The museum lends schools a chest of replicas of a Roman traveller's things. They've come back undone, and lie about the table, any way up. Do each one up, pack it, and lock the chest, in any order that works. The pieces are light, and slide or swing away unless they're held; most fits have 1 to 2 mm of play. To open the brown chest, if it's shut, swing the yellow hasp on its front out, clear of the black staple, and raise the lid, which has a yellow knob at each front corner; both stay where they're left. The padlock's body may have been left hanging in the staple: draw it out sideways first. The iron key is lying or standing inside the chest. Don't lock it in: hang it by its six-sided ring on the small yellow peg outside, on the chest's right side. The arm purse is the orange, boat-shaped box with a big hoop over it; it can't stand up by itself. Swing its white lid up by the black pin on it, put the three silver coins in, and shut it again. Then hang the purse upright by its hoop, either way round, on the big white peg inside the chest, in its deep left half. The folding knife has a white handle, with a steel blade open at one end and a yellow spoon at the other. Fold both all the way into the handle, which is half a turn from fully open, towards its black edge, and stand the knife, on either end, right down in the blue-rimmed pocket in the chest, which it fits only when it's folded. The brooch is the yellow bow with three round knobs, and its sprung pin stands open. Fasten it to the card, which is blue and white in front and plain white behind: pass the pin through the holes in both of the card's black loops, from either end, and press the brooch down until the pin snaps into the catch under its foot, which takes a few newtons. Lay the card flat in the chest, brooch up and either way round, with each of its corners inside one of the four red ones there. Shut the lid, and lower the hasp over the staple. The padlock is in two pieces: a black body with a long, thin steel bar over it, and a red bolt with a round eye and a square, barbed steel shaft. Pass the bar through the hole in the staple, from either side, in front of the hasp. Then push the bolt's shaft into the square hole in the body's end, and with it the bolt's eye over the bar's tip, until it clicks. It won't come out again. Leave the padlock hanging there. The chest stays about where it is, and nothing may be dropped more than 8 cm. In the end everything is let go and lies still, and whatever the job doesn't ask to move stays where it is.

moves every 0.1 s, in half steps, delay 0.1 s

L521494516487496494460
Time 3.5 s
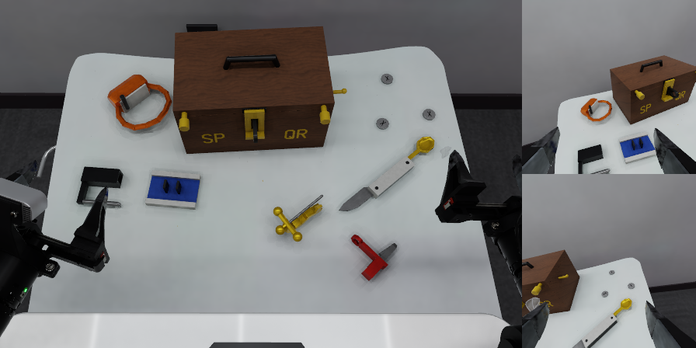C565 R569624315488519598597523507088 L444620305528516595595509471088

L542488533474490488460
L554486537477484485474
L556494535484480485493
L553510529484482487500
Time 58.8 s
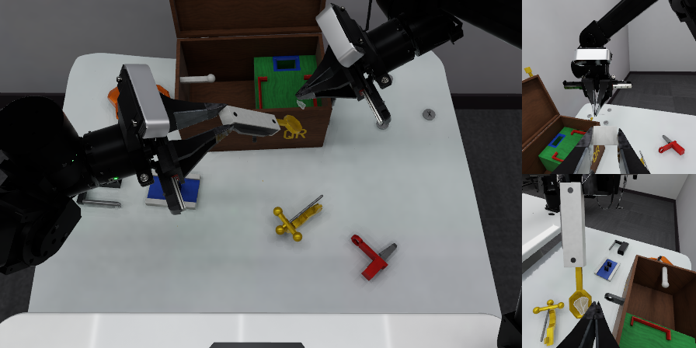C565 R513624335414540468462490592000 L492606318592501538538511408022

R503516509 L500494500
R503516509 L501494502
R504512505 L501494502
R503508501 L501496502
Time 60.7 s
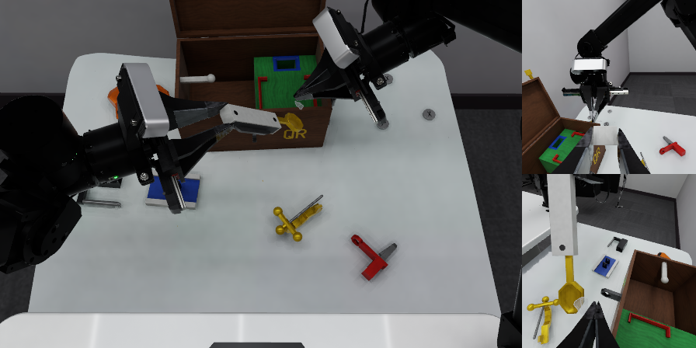C565 R510629334415541467461492592000 L492606318593501538538511408022

R507520461
R523510459
R523506458 L497500503
R516502451 L498500505
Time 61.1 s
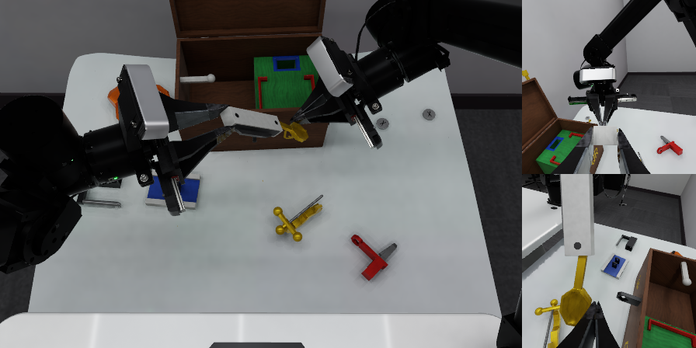C565 R512632327415541467461492592000 L492606317593501536536511407022

R513500448 L498500505
R506492447503502501500 L498500505
R500488447503504501500 L498500505
R490478455506510504500 L498500505
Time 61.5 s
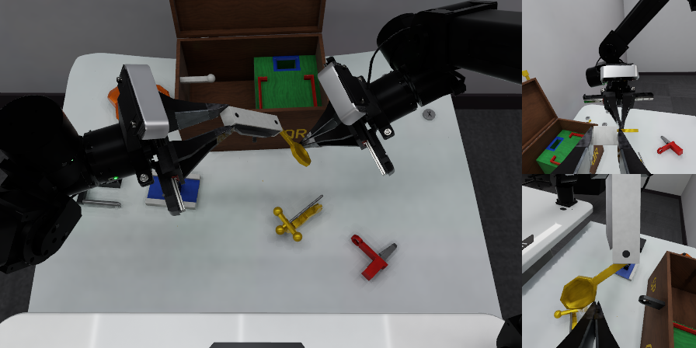C565 R514630317415542469462491592000 L492606317593501537536511408022

R485474459507516506500
R476468469507522508500
R470464477507524508500
R466462489509524507500
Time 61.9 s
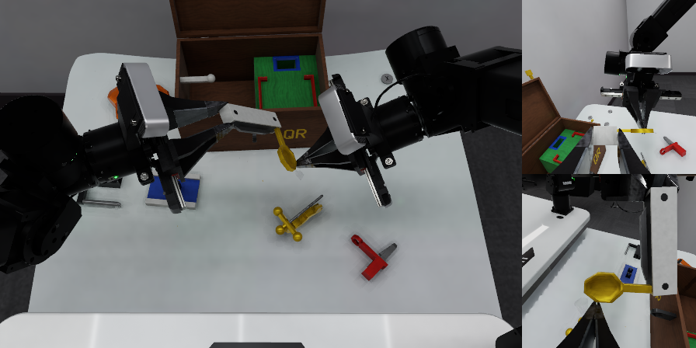C565 R510625309410540481474486595000 L492606318592500538538512408022

R464460496509526507500
R462460508511526507500 L500500496
R460462519511526507500 L504502492
R464468530510522505500 L504502492
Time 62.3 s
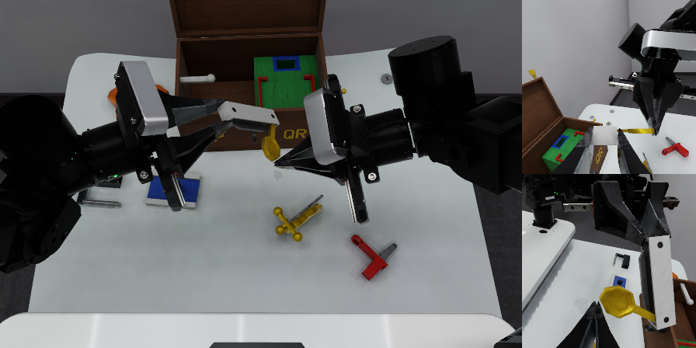C565 R503617307407536495488480597000 L491605319592500540539512409022

R468474533508516504500 L504502492
R476482534507510502500 L504502492
R483486534506508500500 L505502492
R487492535506506500500 L505502490498506501490
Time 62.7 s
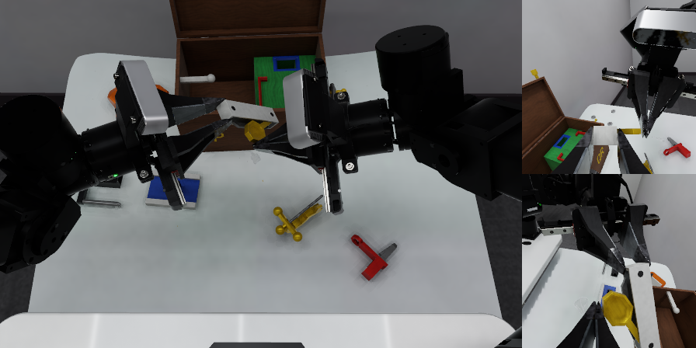C565 R498613311406534500492480598000 L491605319591500541540512409022

R487494535506506498500 L505502490498506501490
R493498526506506498500 L505502490498506501490
R498500518506506498500 L505500490500506500490
R500504513506504498500 L505500490500506500490
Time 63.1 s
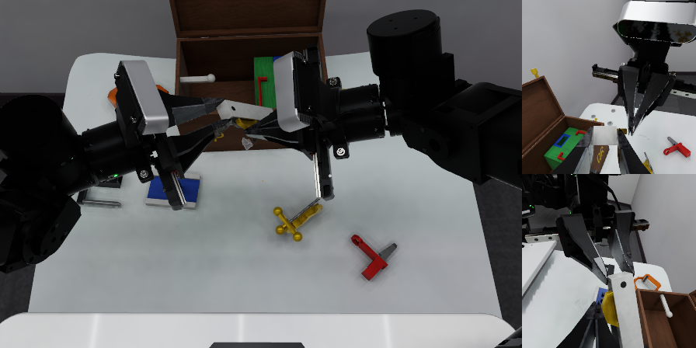C565 R496612313406534501493479598000 L491606319591501541540512409022

R500504513506504498500 L505500490500506500490
R512504498506504498500 L505500490500506500490
R523502487506504498500 L505500490500506500490
R522502485506504498500 L504500492
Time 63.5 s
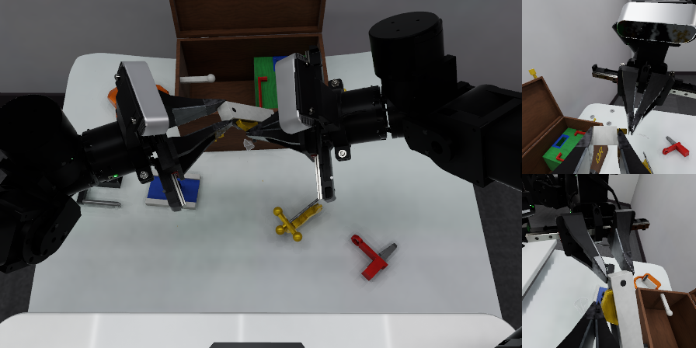C565 R498612312406534502494479598000 L492606318592501538538512408022

R521500494
R524500502
R522498502
R519498499
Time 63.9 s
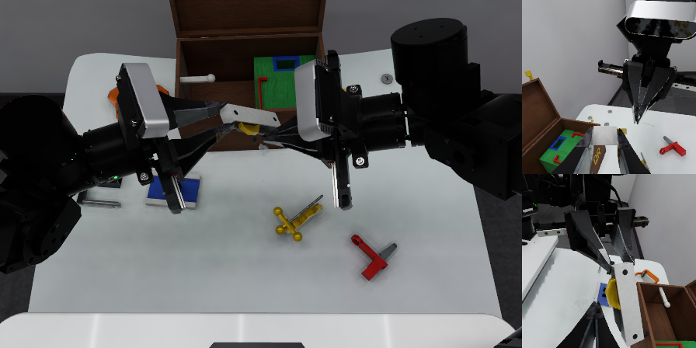C565 R502611311406535504496479598000 L492605318593501538537512408022

R516498498
R516498498
R515498499
R515498499
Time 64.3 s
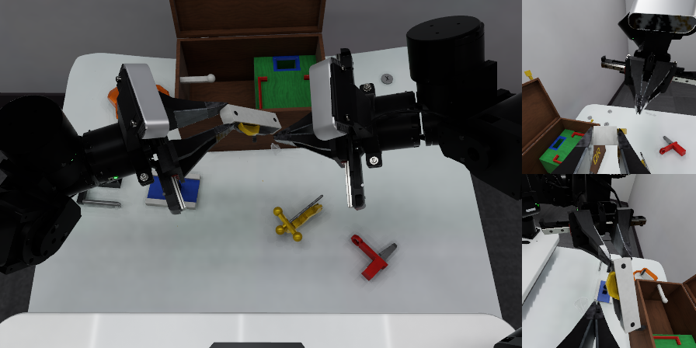C565 R505610311406535504496479598000 L492606317593501538537512408022

R509500501
R504502500
hold
hold
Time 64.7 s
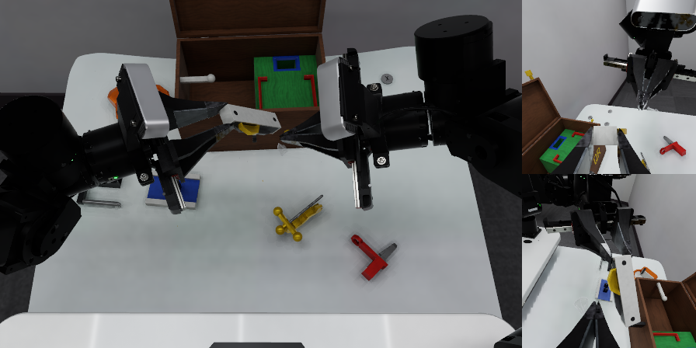C565 R506610310406535503496479598000 L492606318593501538538512408022

R504506499
R504510494506500500500
R505510492507500502500
R504510494507500502500
R505510496507500502500
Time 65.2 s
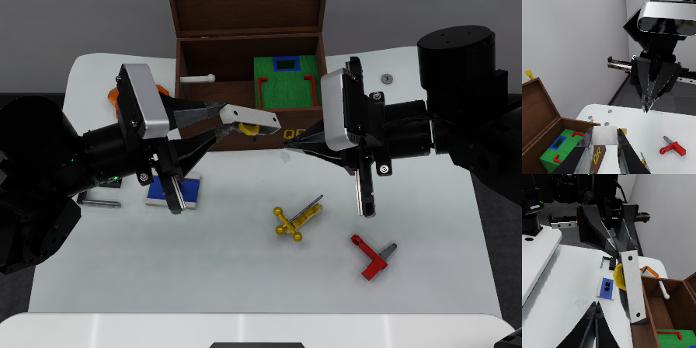C565 R507612308406535504495478597000 L492606318593501538538512408022

R504506499507500502500
R501500502507500502500
hold
hold
